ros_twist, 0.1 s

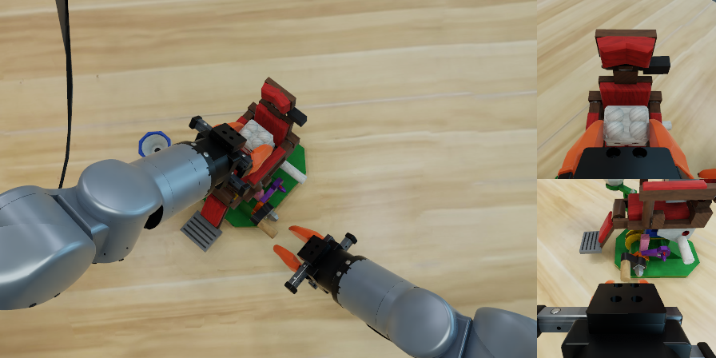R 253 -33 89, 54 54 -64, 70 -71 -1, 28. L 370 6 186, 51 -53 -68, -71 -70 1, 40. Camera 138 1 756, 30 -2 -95, -8 -100 0

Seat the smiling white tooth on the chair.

right_twist: {linear: {x: 0.000, y: 0.000, z: 0.000}, angular: {x: 0.00, y: 0.00, z: 0.00}}
right_gripper: {position: 0.028}
left_twist: {linear: {x: 0.005, y: -0.001, z: -0.010}, angular: {x: 0.00, y: 0.00, z: 0.00}}
left_gripper: {position: 0.024}
